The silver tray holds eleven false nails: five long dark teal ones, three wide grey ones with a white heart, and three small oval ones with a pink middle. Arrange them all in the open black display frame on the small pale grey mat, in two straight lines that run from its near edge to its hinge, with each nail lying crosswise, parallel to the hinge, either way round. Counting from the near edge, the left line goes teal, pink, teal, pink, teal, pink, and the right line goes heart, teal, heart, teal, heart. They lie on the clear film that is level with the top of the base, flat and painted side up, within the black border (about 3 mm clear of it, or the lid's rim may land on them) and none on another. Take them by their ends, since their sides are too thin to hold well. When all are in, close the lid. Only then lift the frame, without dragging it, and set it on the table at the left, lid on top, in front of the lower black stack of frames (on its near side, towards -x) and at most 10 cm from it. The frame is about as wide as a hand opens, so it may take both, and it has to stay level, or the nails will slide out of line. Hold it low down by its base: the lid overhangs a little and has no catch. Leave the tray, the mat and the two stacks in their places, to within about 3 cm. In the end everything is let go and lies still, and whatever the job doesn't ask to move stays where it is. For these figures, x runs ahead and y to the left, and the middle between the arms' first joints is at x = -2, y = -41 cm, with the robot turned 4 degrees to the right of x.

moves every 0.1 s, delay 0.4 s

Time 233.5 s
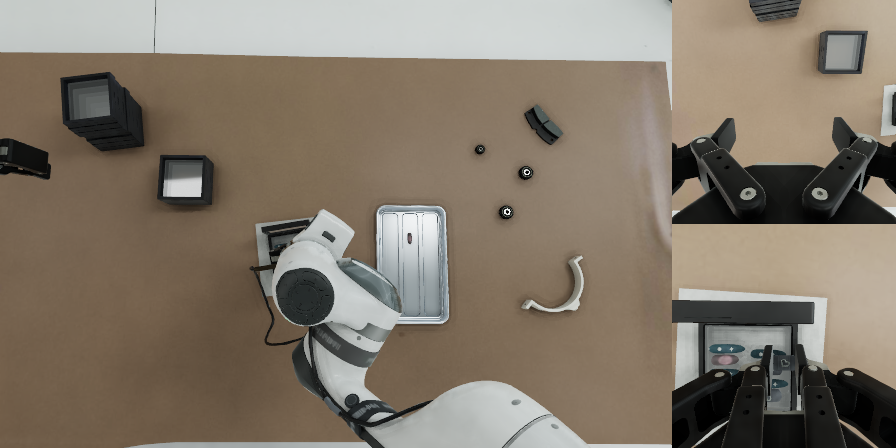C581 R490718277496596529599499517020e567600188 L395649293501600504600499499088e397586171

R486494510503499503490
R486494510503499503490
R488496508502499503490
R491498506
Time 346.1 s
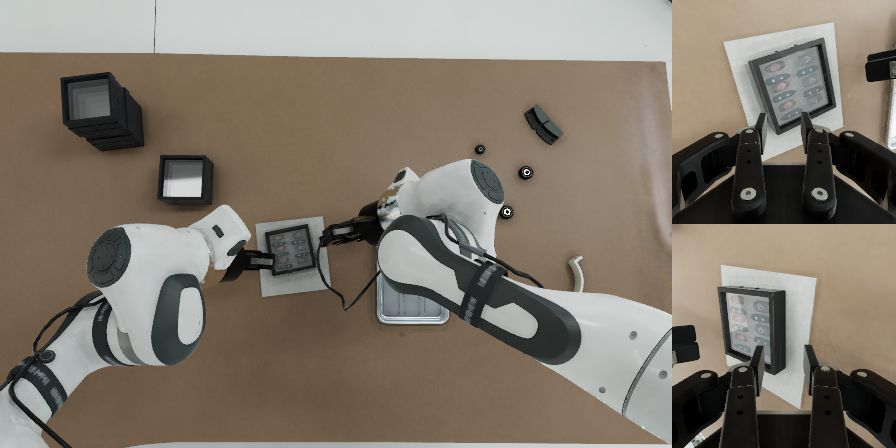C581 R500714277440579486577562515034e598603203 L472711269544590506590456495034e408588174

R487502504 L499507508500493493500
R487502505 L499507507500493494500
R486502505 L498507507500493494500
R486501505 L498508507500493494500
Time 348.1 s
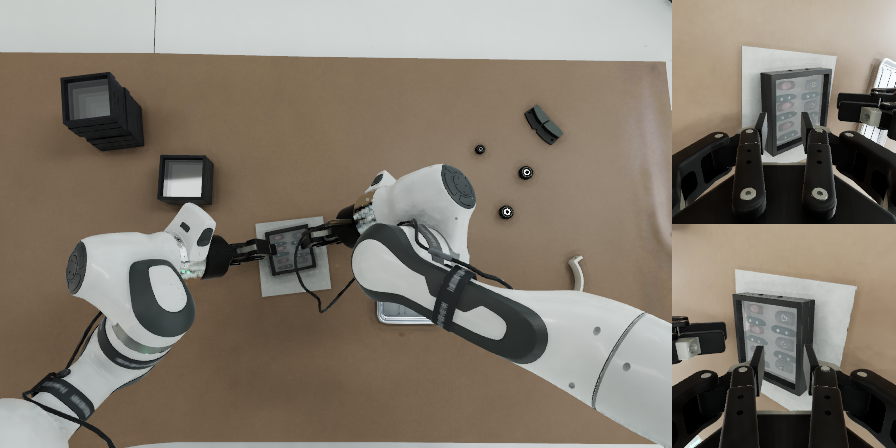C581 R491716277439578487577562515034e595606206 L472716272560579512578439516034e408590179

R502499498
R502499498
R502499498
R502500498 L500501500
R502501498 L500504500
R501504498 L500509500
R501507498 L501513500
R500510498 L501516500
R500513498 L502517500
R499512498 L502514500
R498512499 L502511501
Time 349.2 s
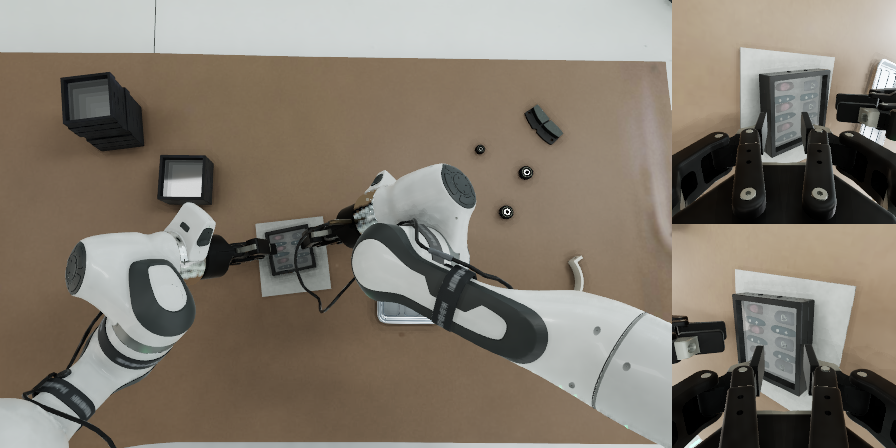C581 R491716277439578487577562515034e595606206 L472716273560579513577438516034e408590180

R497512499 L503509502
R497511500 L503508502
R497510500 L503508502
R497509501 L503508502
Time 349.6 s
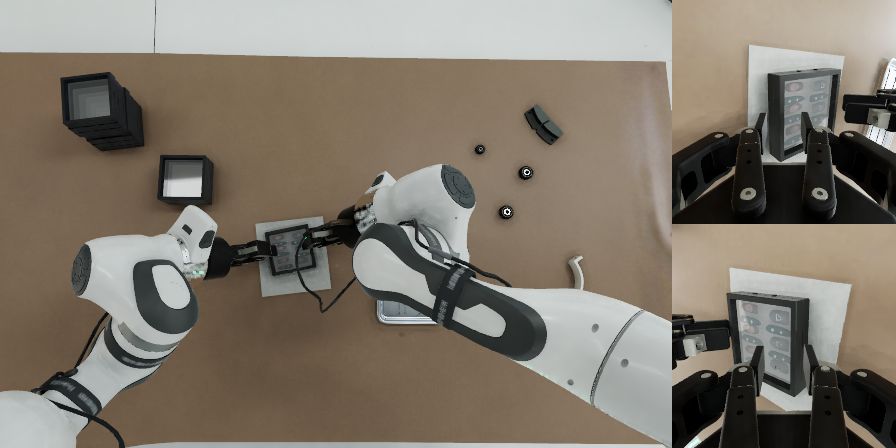C581 R492718276440578486577562515034e595607207 L471720272560579513577439516034e408591182

R497508502 L503507502
R497507502 L502507502
R497507503 L502507502
R497507503 L502507502
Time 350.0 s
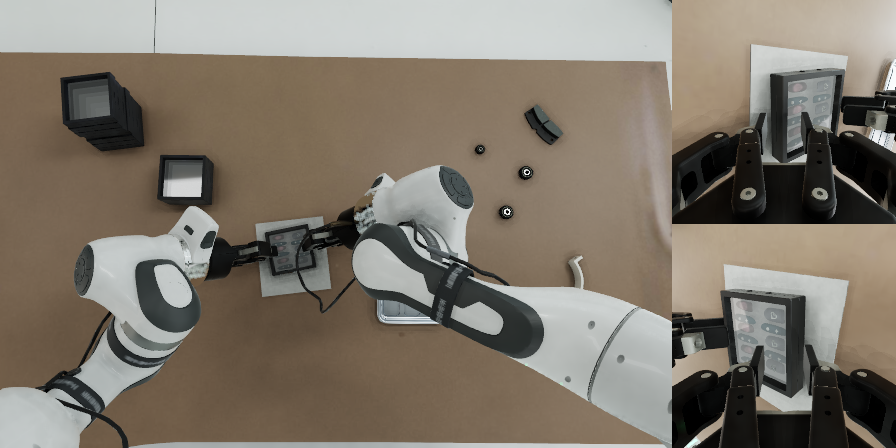C581 R492719276440578485577562514034e595607207 L472721272560579513577439516034e408591182

R497507503 L502507502
R497506502 L502507502
R498504501 L502507502
R499502501 L502507502
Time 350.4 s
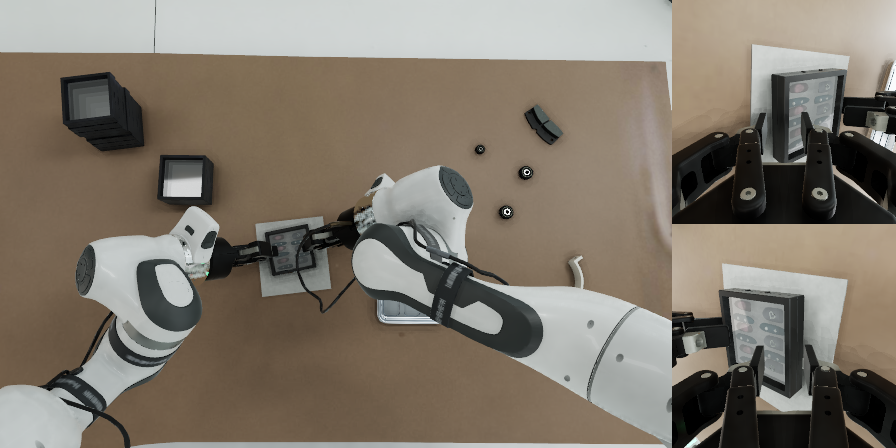C581 R492719276440579485577562514034e595608208 L472721272560579513577438516034e408592183

L502507501
L501507501
L500507500
L500507499
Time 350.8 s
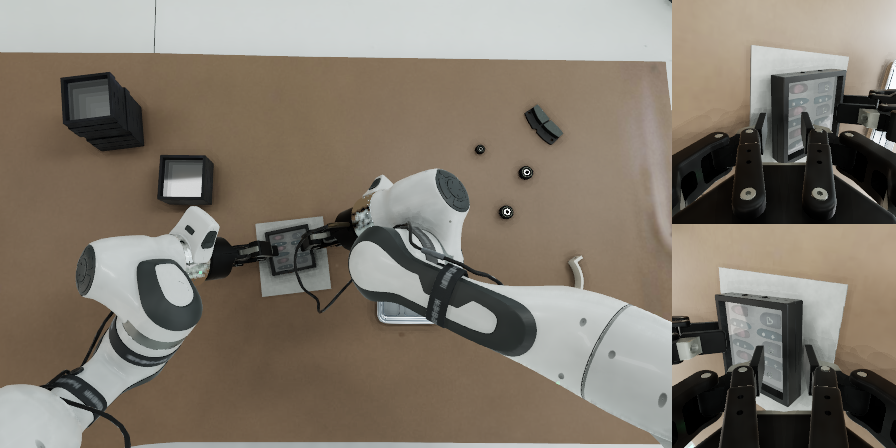C581 R491721276440579487577562515034e594608208 L472721273560579513577438516034e408592183

L499507499
L499507499
L499507499
L499507499
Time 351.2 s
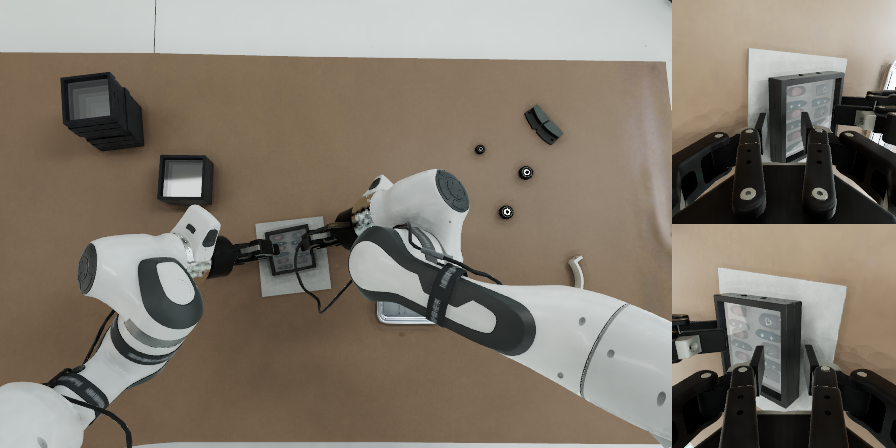C581 R491721276440579487577562515034e594608208 L472721273560579513577438516034e409592184

L499507499
L499507499
L499502499
L499499499
L499496499
L499495499
R500500499 L500495499
R499500499 L500495499
R498500498 L501496499
R497500498 L502497499
R496500498 L503498499
R495500498 L504498499
R494500498 L504499499
R494500498 L504499499
R494500499 L504499499
R494500499 L504499499
R495500500 L503499499
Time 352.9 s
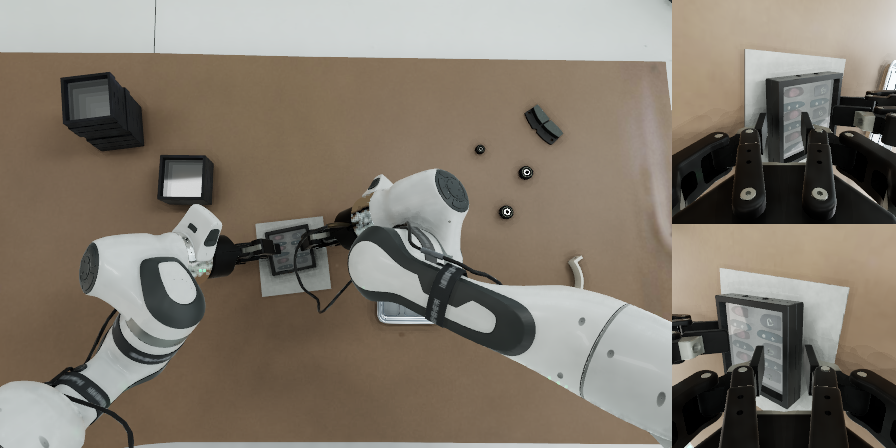C581 R490721276440579487577562516034e594608208 L473721273561579513577438515034e409592184

R496500500 L502499498
R496500500 L501499498
R496500500 L501499498
R496500500 L501499498
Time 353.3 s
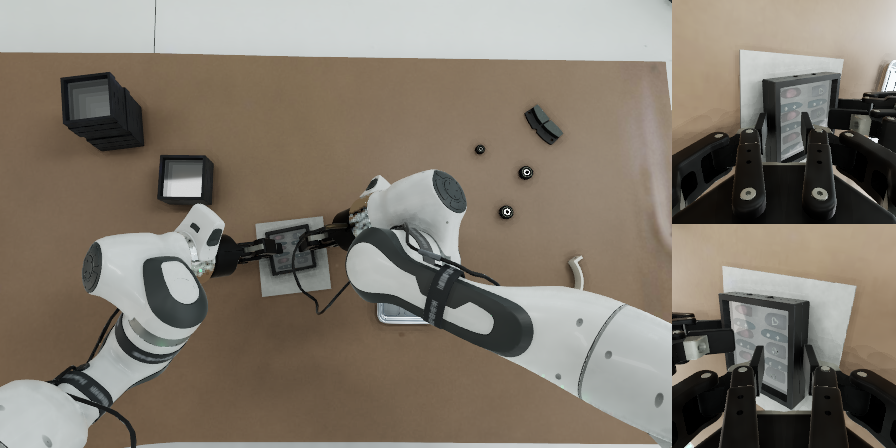C581 R490721276440579487577562516034e594608208 L474721274561579513577438515034e409592184

R496500500 L501499498
R496501500 L501499498
R496501500 L501499498
R497501500 L501499498
R497500499 L501499498
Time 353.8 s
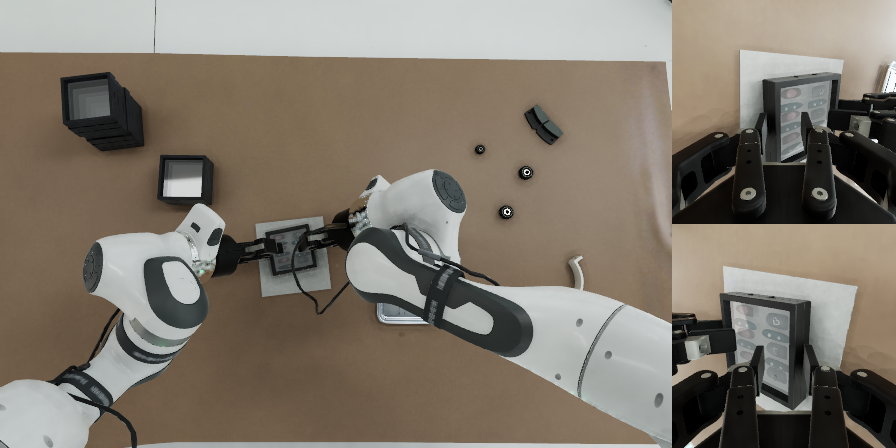C581 R490721276440579487577562516034e593608208 L474721274560579513577438516034e409592184

R497500499 L501499498
R497500499 L501499498
R497500499 L501499498
R497500499 L501499498
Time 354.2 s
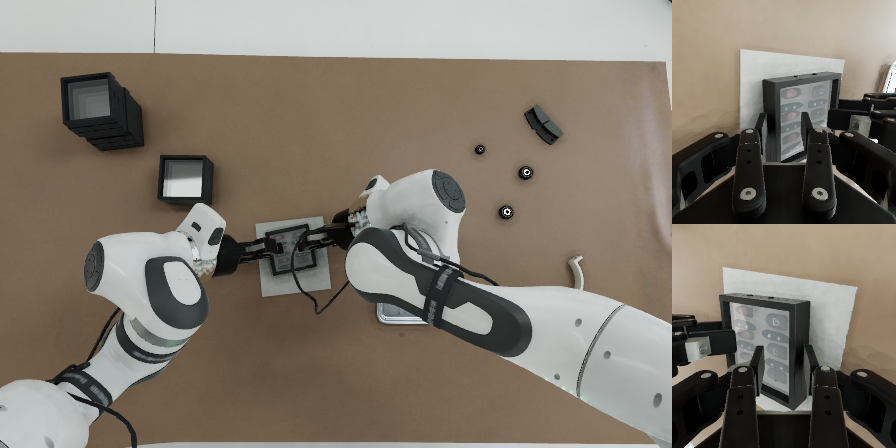C581 R489721276440579487577562516034e593608208 L474721274560579513578439516034e409592184

R497500499 L501499498
R497499499 L502498498
R497498499 L503497499
R497496499 L503494499
R497493499 L503492499
R497490499 L503488499
R498486499 L503485499
R498482499 L504480499
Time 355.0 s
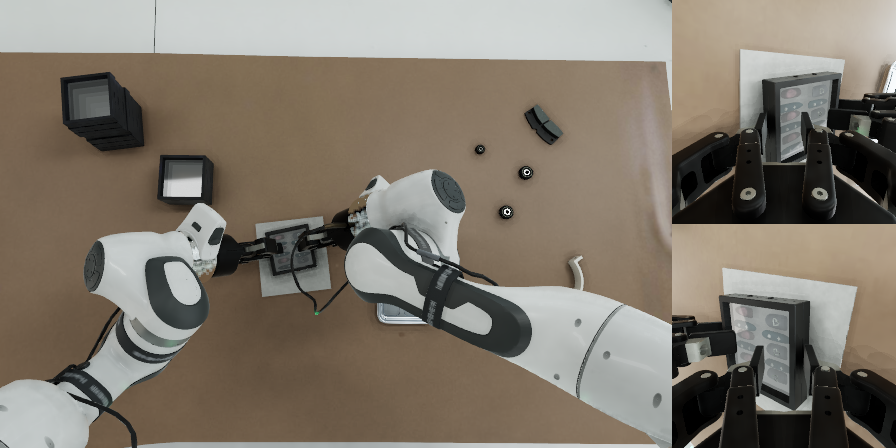C581 R489721276440579487577562515034e593609208 L474721274559579513578439516034e409592184

R498479499 L504476499
R499477497 L505474498
R499476495 L505473497
R500477494 L505474496500501497500
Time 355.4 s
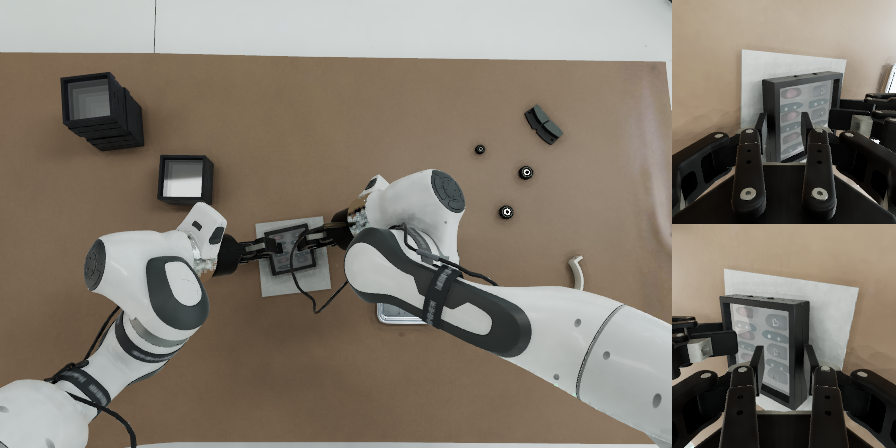C581 R489720277440579487577562515034e593608208 L474721274559580512578440516034e409592184

R500479493 L505476495500501497500
R500482492 L505479494
R500485492 L505481494
R500490492 L505487494
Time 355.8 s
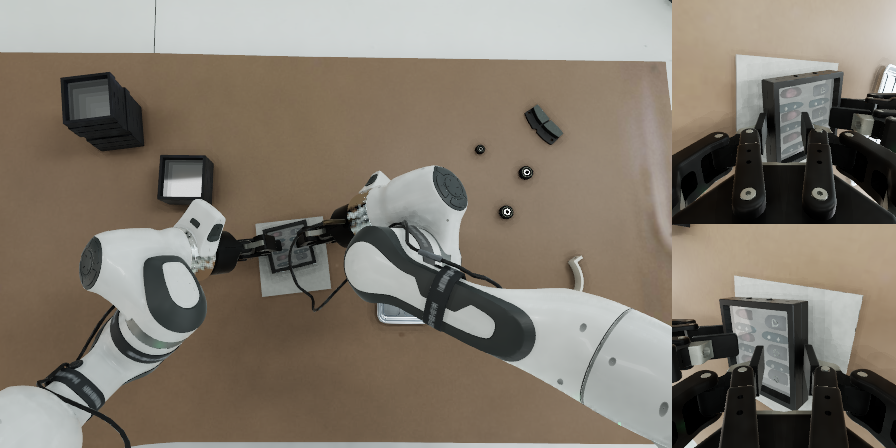C581 R489716278440579489578561515034e593607207 L474717275558580513579440516034e409591182

R500495492 L505491494
R499498492 L505494494
R499500492 L505496495
R499500492 L505495496
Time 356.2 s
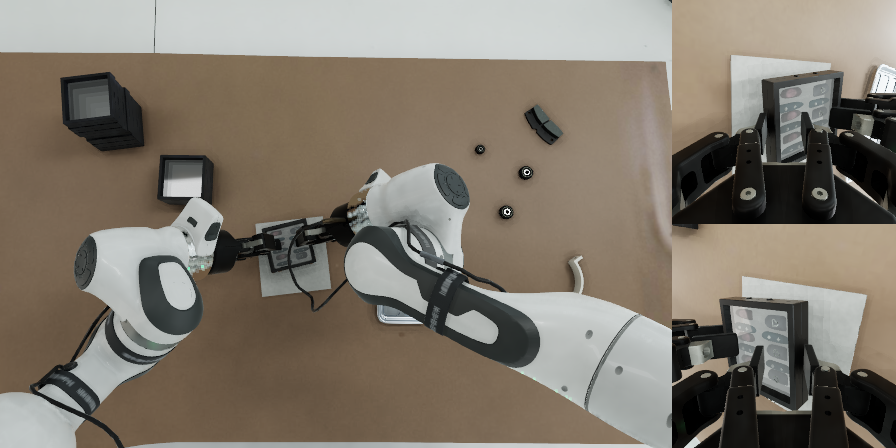C581 R489714278440579489578561515034e593606206 L474715275559580513578440516034e408590181

R500500492 L505494497
R500500492 L505493498
R500500493 L505493499
R500500493 L505493499
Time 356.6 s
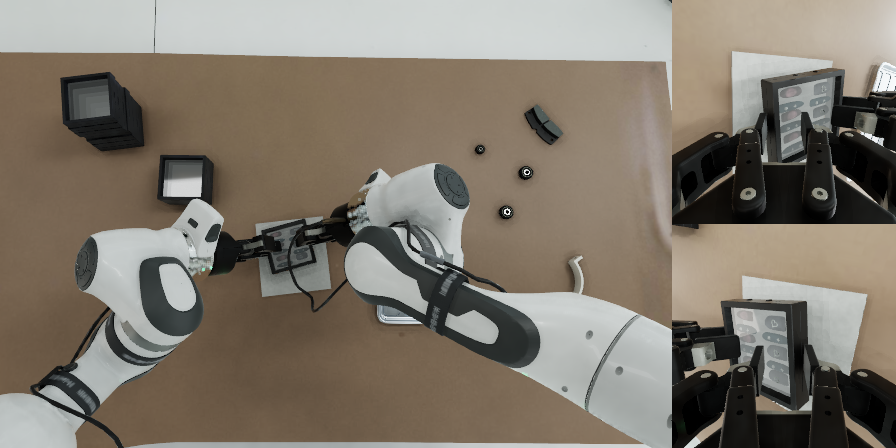C581 R489714278440579489578561515034e593606206 L474716274558580513578440517034e408590181

R500500493 L505493499
R500500493 L505493499
R500500493 L505493499
R500500493 L504493499
R500499493 L504493499
R500499493 L504493499
R500500493 L504493499
R500499493 L504493499
R499498493 L503490499
R497496493 L502488499
R494497493 L499488499
R491498493 L496488500
R486500493 L491488500
R482501494499500501500 L486488501501502498500
R476501495 L481488500502502498500
R472502498 L477489500502503498500
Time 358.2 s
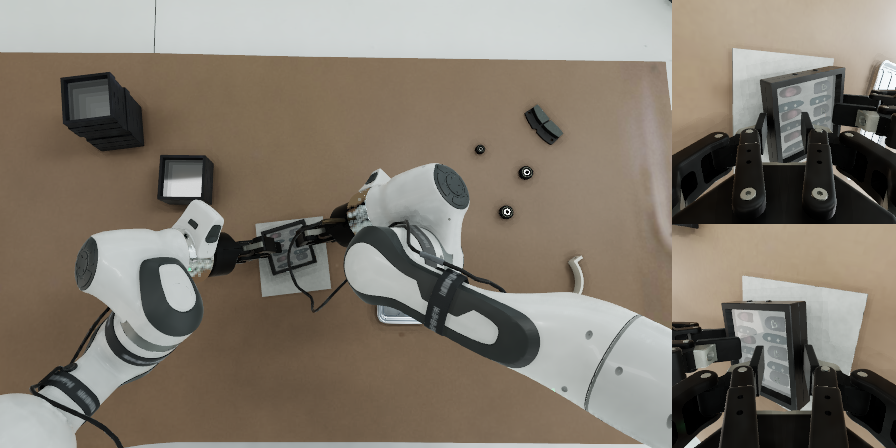C581 R489715277440579488578561515034e592606206 L474716273559580512578440517034e408590180

R468502499 L473490500502503499500
R465502500499501502500 L470490500501503499500
R461502501 L466489501501503499500
R459502501 L464489501502503499500
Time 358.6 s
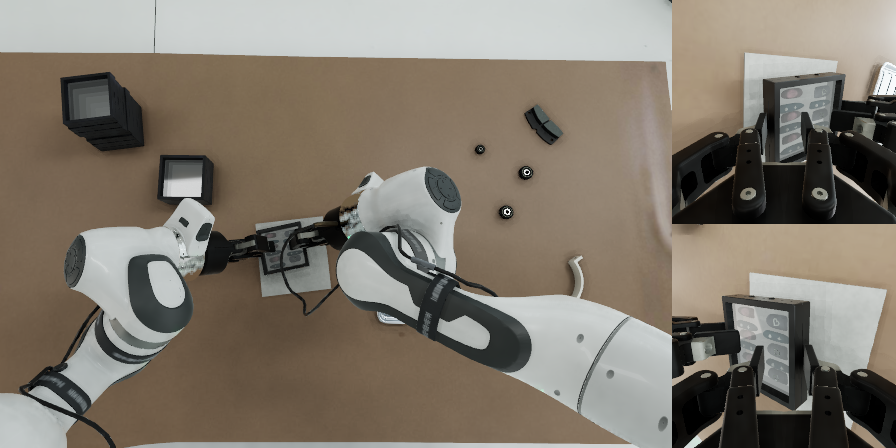C581 R484714276440579489578561515034e590606206 L469716274560580511578439517034e407590180

R456501501499501502500 L462490500502503499500
R455501501 L461490500502503500500
R455501501499501501500 L460490500502503500500
R455500502499501501500 L460490500502503499500
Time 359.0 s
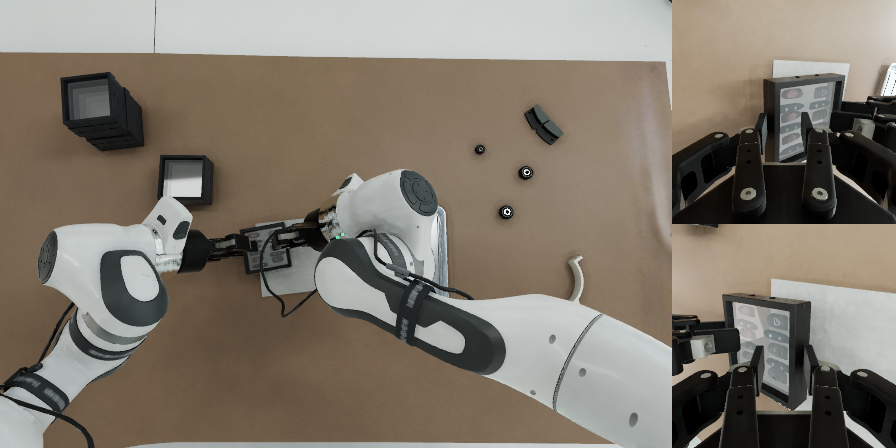C581 R475714276440579489578561514034e586609207 L460716274560579510578439515034e405589179

R456500502499502501500 L461490500502503499500
R456500502 L462490500502503499500
R459500502 L464491500502503500500
R461500503500501502500 L466491500502503500500
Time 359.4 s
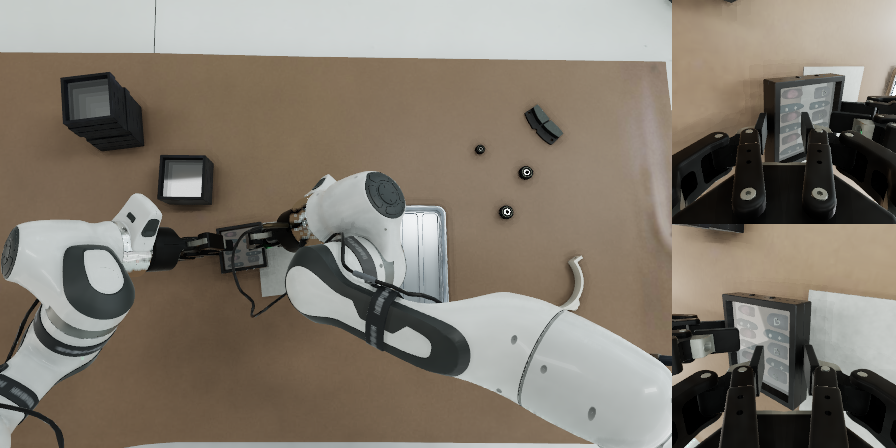C581 R463714276440579490578561512034e579613209 L448715275560579509578439514034e402589178

R465500503 L471491500502503499500
R468500504 L474491501502503499500
R473501505 L478492501502503499500
R476502505500501501500 L481493502501503499500
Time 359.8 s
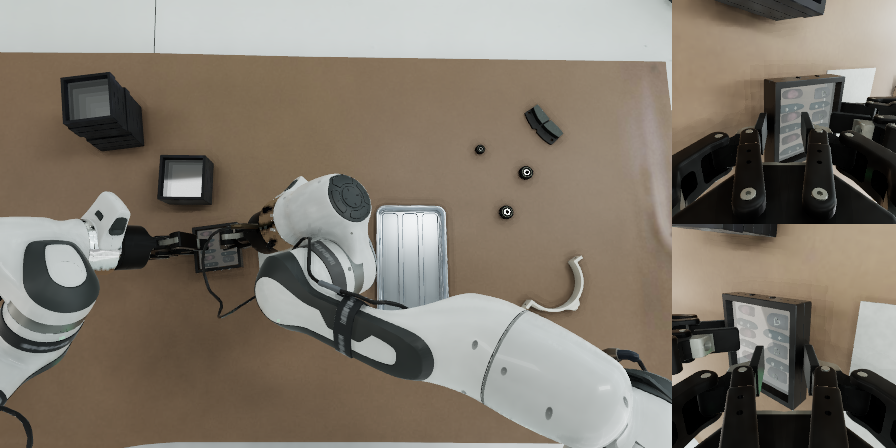C581 R451714276440579492579561510034e572618209 L436715275560579508578439513034e399589178

R480503505 L486495501
R483504504 L489497502
R487505504 L493501501
R490506504 L495503501
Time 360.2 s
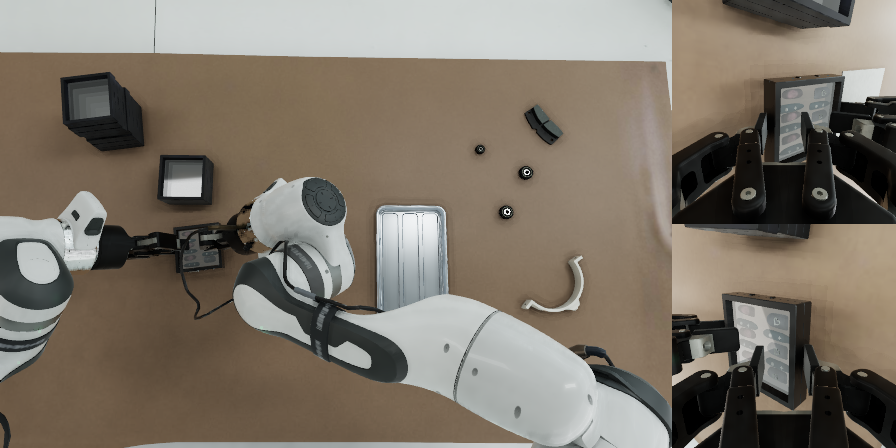C581 R444715276439579493578561510034e567622209 L428715275560579508579439511034e397588178

R493506504 L498506501
R494505504 L500509501
R495504504 L501510501
R496503505 L501511502
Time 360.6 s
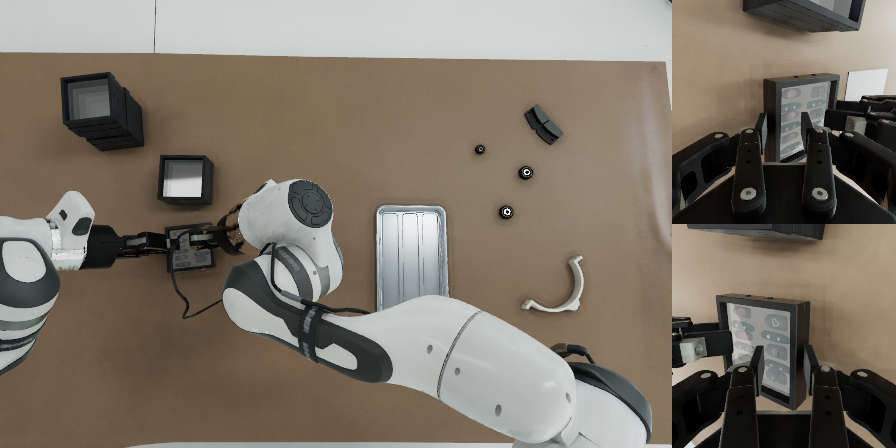C581 R440717276439579493579561509034e564625209 L425715275560579508579439511034e397589178

R496502505 L501510503
R496502506 L501510504
R496502507 L501510505
R496502507 L500511505
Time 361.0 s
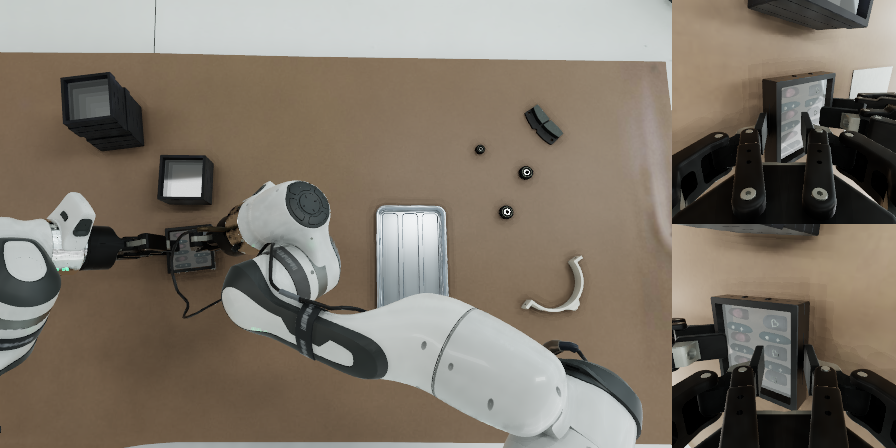C581 R440720275440579492579561509034e563627210 L425717274560580507579439510034e396589179

R495502508 L500511506
R496502508 L501511506
R496504508 L501511506
R496506508 L501511506
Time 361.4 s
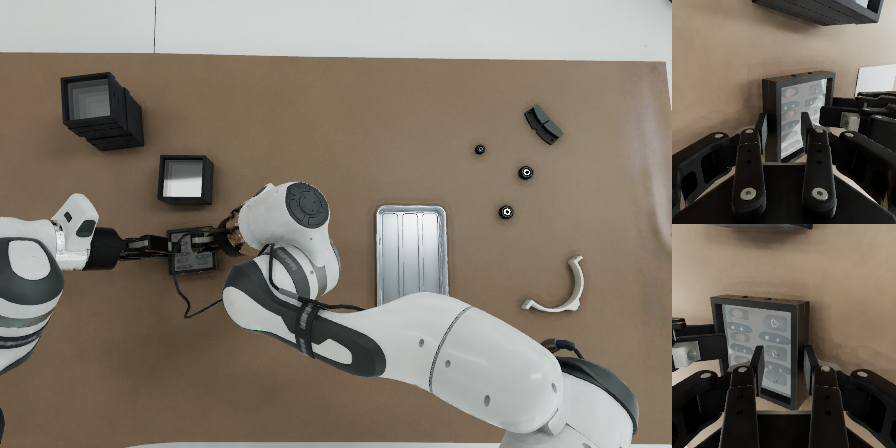C581 R440722275440579491579561508034e563628210 L425719274560580506579440510034e396590180

R496507508 L502510506
R496509507 L502510506
R497509507 L502508505
R497509507 L502508505
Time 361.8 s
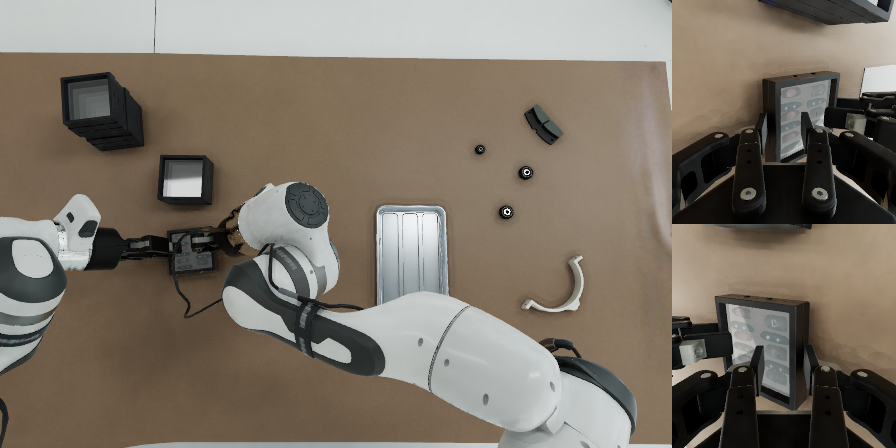C581 R440722275440579491579561508034e563628211 L424721274560580506579440510034e396590182

R497508507 L502508505
R497508507 L502508505
R497508507 L502508505
R497508507 L502508505
R497508507 L502508505
R497508507 L502508505
R497508507 L502508505
R497508507 L502508505
R497508507 L502508505
R497508507 L502508505
R497508507 L502508505
R497507507 L502506505
R497505507 L502504505
R498504507 L501503505
R499502507 L500501505
R500502507 L499501505
R502501507 L497500504
R504501507 L495500504
R505500508 L494500504
R508500508 L492499504
R510499507 L489499503
R513498507 L486498502
R517498507 L483497502
R521496507 L479496501
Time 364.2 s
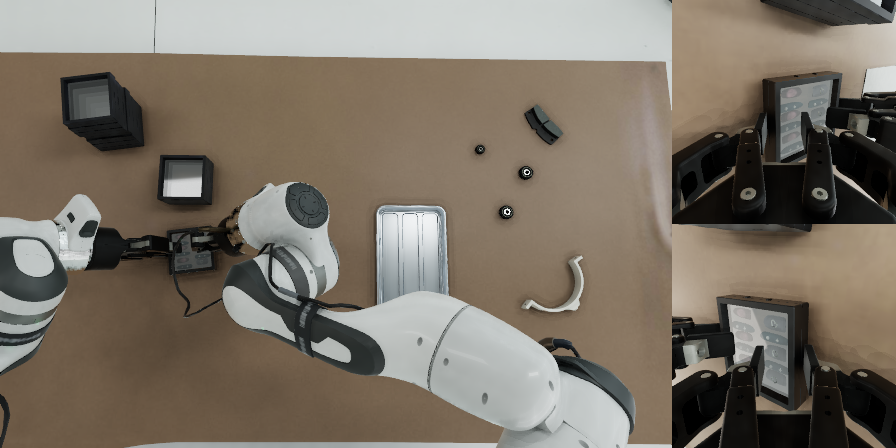C581 R439722275440579492579561508034e563628211 L424721274560580506579439510034e396590182

R526495506 L475495501
R529493504 L471493500
R532490503 L470491499
R534485501 L469487498
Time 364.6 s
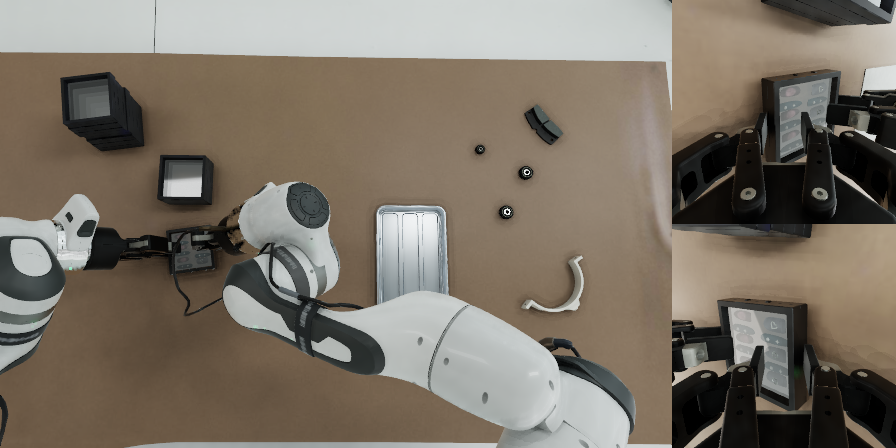C581 R440722277439579493579561507034e563628211 L424721274561579506578439510034e396590182

R535480499 L469483497
R535475498 L469477497
R535472496 L470474496
R534470495 L472470496
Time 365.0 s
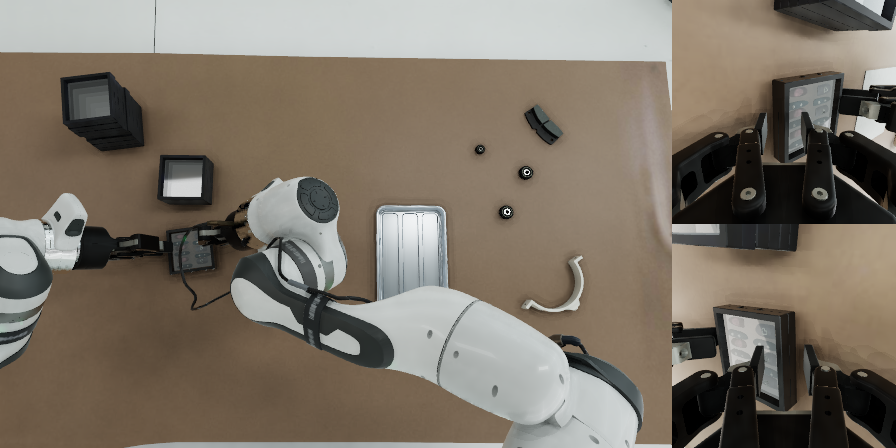C581 R443721279438578493578562507034e566627212 L419720275562578506578438511034e395590182

R533468493499497499500 L473469495
R532471492499497499500 L476471495
R530474492499497499500 L477474495
R526483492499497499500 L481483495
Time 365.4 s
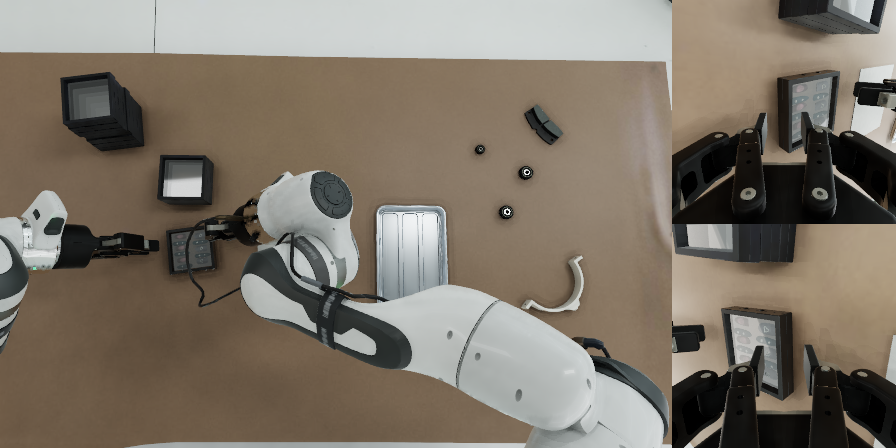C581 R447714281438578495578562507034e570622211 L414714275562578506577437509034e394589179

R523490492499497499500 L483490496
R521495492498497500500 L485496496
R520498493498497500500 L485498496
R520498493498497500500 L485498496
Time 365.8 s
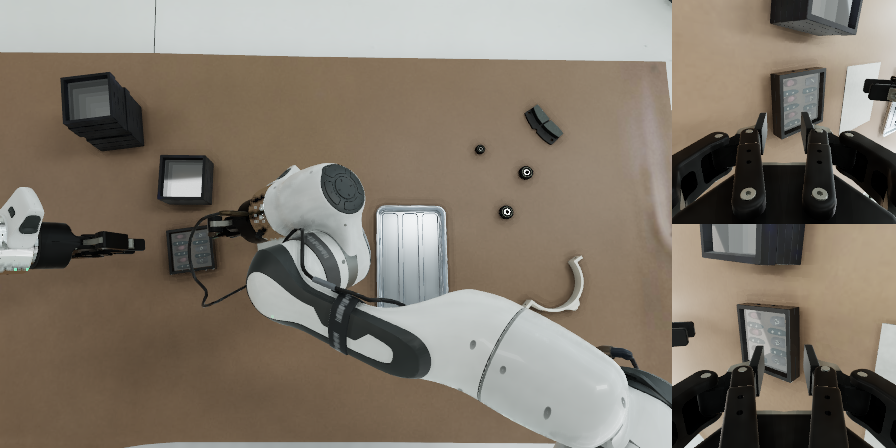C581 R451707281438578495578562508034e572618209 L412706274563578506577437508034e393587175

R518497494 L485498496
R513498494 L487498497
R507499494 L492497497
R501500496 L497498498
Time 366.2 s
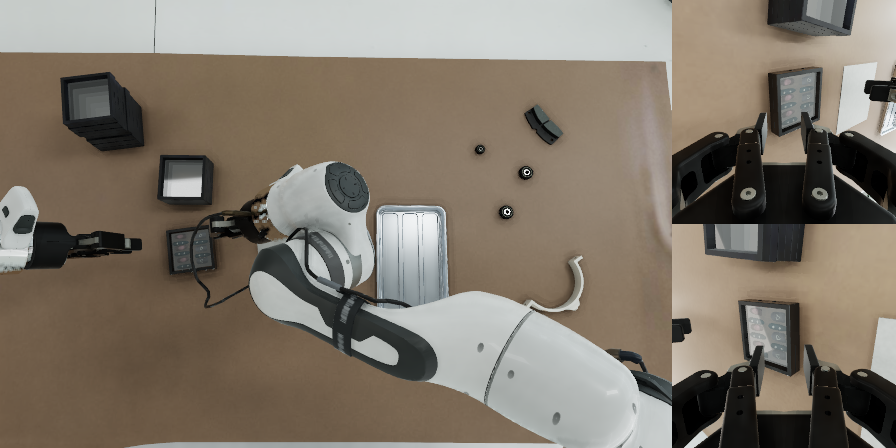C581 R453706280438578493578563508034e574616209 L411706274562578506578437508034e393587173

R498501498 L500499498
R497501501 L502500498
R497501503 L502501498
R497501503 L502502498
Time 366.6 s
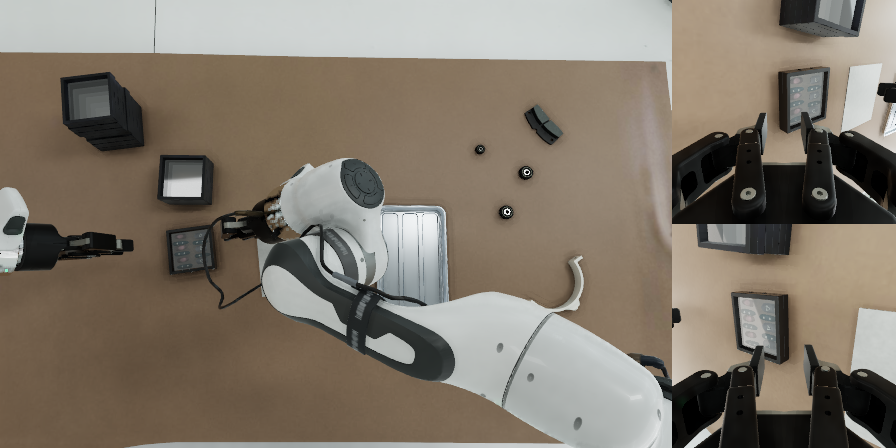C581 R457705279439579492578562509034e576614208 L407705274561579507578438509034e393587173

R497501503 L501501499
R497501503
R497501503
R497501503
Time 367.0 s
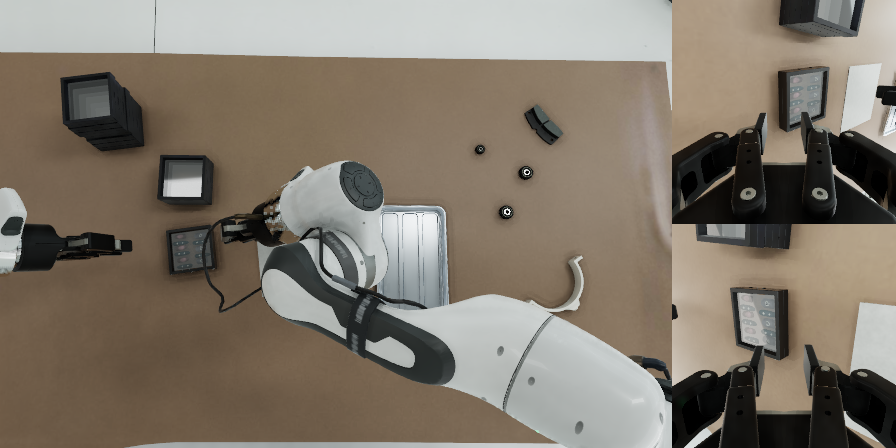C581 R457705278439579491578562509034e576613208 L407705273561579507578438509034e393587172

R497501503
R497501503
R497501503
R498501504
R498501504
R498501503
R498501502
R499501501
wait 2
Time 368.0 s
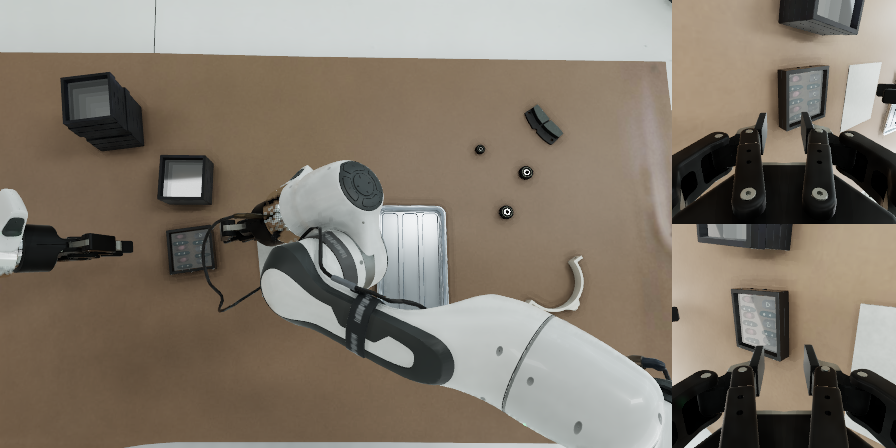C581 R456705279439579492578562509034e576614208 L408705273561579507578438509034e393587172

hold
hold
hold
hold
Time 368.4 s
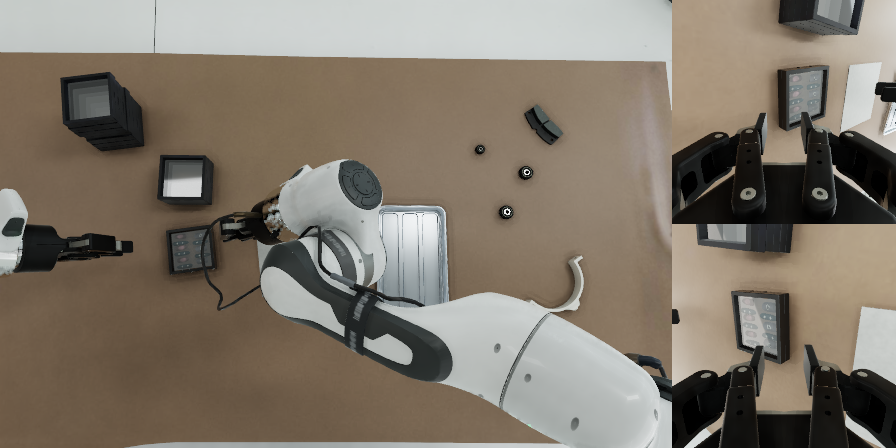C581 R456706279438578492578562509034e576614208 L408705273561579507578438509034e393587172

done
